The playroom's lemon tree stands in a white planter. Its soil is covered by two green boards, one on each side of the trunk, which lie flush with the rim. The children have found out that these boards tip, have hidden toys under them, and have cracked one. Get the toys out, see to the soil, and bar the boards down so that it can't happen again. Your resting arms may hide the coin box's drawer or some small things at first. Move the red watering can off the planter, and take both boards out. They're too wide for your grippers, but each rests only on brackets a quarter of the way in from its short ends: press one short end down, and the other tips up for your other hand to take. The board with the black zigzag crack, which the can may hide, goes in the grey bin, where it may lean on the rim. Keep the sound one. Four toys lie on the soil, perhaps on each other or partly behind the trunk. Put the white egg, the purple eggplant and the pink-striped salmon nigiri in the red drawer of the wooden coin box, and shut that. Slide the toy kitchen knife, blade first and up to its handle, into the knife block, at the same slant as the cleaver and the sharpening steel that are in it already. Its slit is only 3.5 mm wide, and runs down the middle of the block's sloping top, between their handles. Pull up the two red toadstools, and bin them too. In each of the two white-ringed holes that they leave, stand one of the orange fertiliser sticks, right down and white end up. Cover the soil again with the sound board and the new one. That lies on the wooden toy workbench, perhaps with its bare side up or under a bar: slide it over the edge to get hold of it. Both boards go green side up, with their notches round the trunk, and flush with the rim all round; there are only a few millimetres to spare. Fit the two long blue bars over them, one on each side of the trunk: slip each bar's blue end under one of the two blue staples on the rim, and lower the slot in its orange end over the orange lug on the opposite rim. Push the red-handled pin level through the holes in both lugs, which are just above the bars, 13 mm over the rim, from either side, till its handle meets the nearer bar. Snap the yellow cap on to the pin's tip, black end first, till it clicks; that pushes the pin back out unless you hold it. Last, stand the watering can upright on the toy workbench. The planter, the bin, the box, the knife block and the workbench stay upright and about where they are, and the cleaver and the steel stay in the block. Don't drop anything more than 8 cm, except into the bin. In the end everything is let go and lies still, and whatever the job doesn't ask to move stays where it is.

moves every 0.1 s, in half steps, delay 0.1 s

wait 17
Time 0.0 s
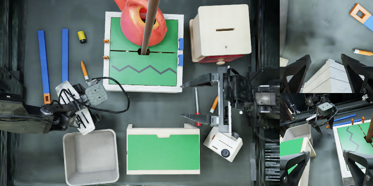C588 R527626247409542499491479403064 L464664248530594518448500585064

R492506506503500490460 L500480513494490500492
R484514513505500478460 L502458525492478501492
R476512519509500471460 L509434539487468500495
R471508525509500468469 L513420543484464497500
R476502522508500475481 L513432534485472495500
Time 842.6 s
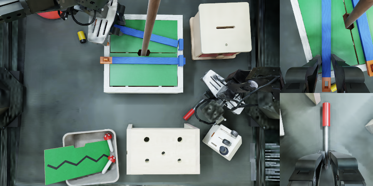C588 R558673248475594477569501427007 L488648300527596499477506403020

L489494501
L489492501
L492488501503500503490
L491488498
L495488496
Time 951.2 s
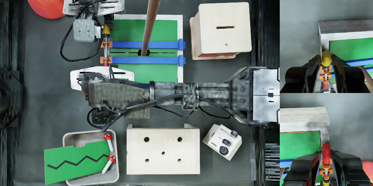C588 R478647270492595529600509497016 L478647299514594470599486502020

R498500524 L499500473
R498500524 L501500474
R499500526 L501502477
R498500524 L502502476497506503490
R498500524 L502502476497506503490
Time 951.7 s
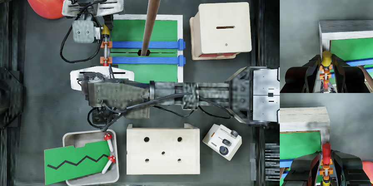C588 R478647270492595529600509498016 L477647299515594471599485503020

R498500524 L502502476497506503490
R498500524 L502502476497506503490
R498500524 L502502476497506503490
R498500524 L502502476497506503490
R498500524 L502502476497506503490
R498500524 L502502476497506503490
R498500524 L501502477497506503490
R499500523 L502502476497506503490
R497500521 L502502476497506503490
R499500523 L501502477
R497500521 L501502477497504503490
R498500524 L501502474
R499500526 L502502470496506502490
R499500528 L503500469497506500490
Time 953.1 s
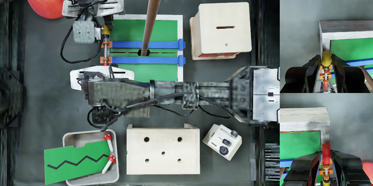C588 R478647270492596528600509498016 L477647299514595471599486503020

R500500531 L503500466497506500490
R500500531 L503500466497506500490
R498500533 L503500463496506502490
R498500533 L504502464496506502490
R500500534 L503500466496506502490
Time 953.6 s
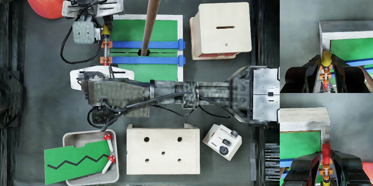C588 R478647270492596528600509498016 L477647299515595472599485504020

R500500534 L503500466496508502490
R497500534 L503500466496508502490
R500500534 L503502466496506502490
R500500534 L502502464496506502490
R498500533 L503502466496506502490
R498500533 L503502466496508502490
R498500533 L502502473496506502490
R498500533 L502502473496506502490
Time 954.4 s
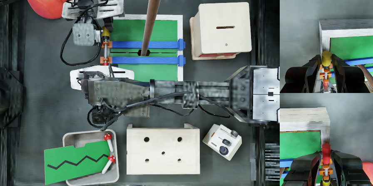C588 R478647270492596528600509498016 L477647298515595471599486503020

R500502534 L502502473496506502490
R498500533 L502502473496506502490
R498502533 L502500473496506502490
R498500533 L502500473496506502490
R498500533 L502502473496506502490
R500500534 L502502473496506502490
R500502534 L502502473496506502490
R498500533 L502502473496506502490
R499500523 L501502480496504502490
R500500513 L503502487496506502490
R500500513 L503502487496506502490
R499502507 L502502491496504502490
R499500502 L503502497
R498502496 L503502500
R497500495 L502502501
R498500496 L502502504
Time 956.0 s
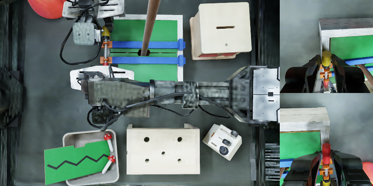C588 R478647270492596528600509497016 L478647298514595470599486501020

R498502496 L501504508
R498502496 L501504514
R498502496 L501504517
R500500494 L501504514
R500502494 L501504514
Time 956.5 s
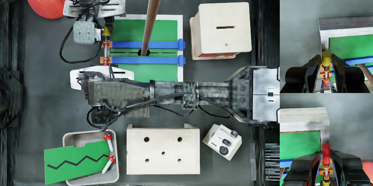C588 R478647270492596528600509497016 L478647298512594469599487500020

R498500493 L501504514
R500502494 L500504513
R498500493 L500504513
R498500493 L500504513
R498502496 L500504513
R500502494 L498504511
R498500493 L500504513
R500502494 L500504513
R500502494 L498504511
R498502496 L500504513
R500502494 L498504511
R498500496 L500504513
R498500493 L500502513
R498500496 L500502513
R498502496 L500502513
R500502494 L500504513
R498500493 L500504513
R500502494 L499502510
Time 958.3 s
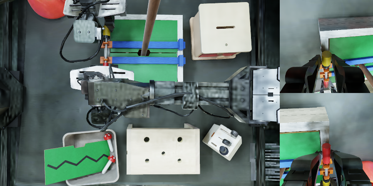C588 R478647270492596529599509496016 L478647298513594468599487500020

R498502496 L499502504
R498500496
R498500493
R498500496
R498500496 L500502506
R500500494 L501502511
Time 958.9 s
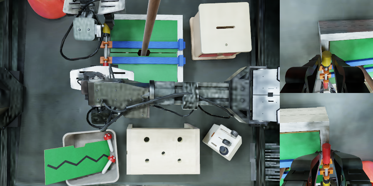C588 R478647270492595529600509496016 L478647300513594469599486501020

R498500496 L500502516
R500502494 L498502517
R500502494 L498502511
R500502494 L499502507
R500502494 L499500504
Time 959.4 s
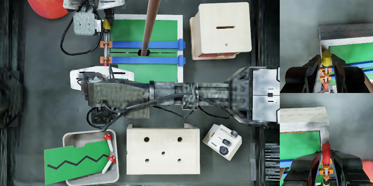C588 R478647270492595529600509496016 L478647303514594469599486501020

R498502496
R498502496 L501500496
R498502496 L499502492
R498502496 L499502486
R500502494 L500500482
R498502499 L498500477
R499500504 L498498475
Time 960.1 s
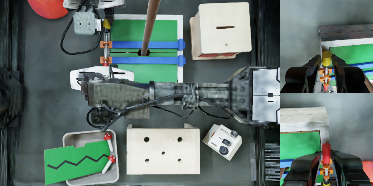C588 R478647270492595529600509496016 L478648303514594469599486501020

R499500510 L499496470
R500502513 L499496467
R500502516 L500496463
R500500521 L501498459
R500502521 L500500463
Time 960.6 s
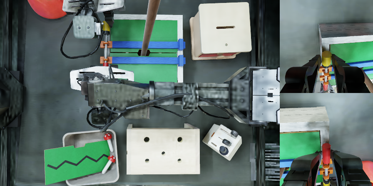C588 R478647270492595529600509497016 L478647301515594470599485502020

R499500526 L502500467
R499500526 L499498470
R501502530 L500500466
R498500530 L500500463
R499500528 L501500459497506503490
